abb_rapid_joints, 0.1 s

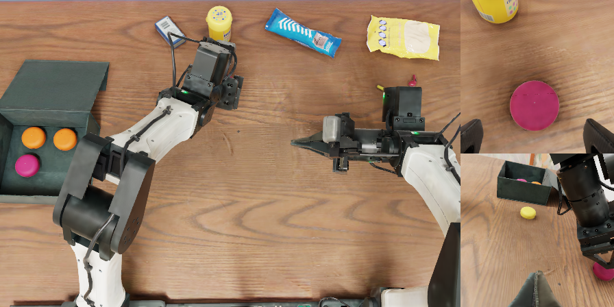R joints -2 91 50 -26 -74 -78, 304 -98 179, 14 96 -25, 98 -9 20, 0. L joints -24 119 77 -6 -4 -6, 489 46 70, 63 -20 -75, -28 -96 2, 68. Camera 31 31 906, 33 -1 -94, -1 -100 1
T_ROB_R: MoveAbsJ [-2.2,90.7,50.1,-25.8,-74.1,-77.9], vmax, fine, tool0;
T_ROB_R: g_MoveTo 0.0;
T_ROB_L: MoveAbsJ [-23.8,118.7,76.6,-6.3,-4.1,-6.5], vmax, fine, tool0;
T_ROB_L: g_MoveTo 67.7;

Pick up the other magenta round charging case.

T_ROB_L: MoveAbsJ [-24.6,121.1,77.7,-4.0,-6.4,-7.5], vmax, fine, tool0;
T_ROB_L: g_MoveTo 68.1;
